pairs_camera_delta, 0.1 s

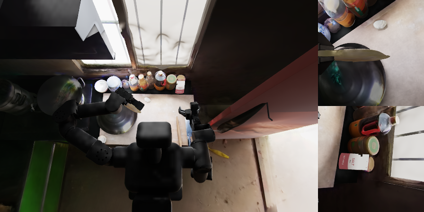R 204 -4 1200, -11 -60 79, 99 -13 5, 107. L -217 -35 1163, -8 14 99, -53 83 -16, 10. Camera 1403, 0 -30 -95

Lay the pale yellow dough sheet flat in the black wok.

L: position x=-35 y=-11 z=-24 rotation rx=+3.5 ry=-1.9 rz=-5.1 grip=-1
